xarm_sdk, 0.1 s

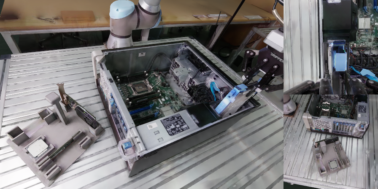R 610 150 249, 0 -2 -100, -100 0 0, 24. Camera 721 -273 495, -55 38 -74, 42 90 15
arm.set_servo_cartesian([609.7, 150.4, 249.0, 180.0, -1.4, -89.9])
arm.set_gripper_position(230)

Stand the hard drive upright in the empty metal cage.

arm.set_servo_cartesian([605.7, 152.0, 158.7, 179.8, -1.3, -89.9])
arm.set_gripper_position(0)
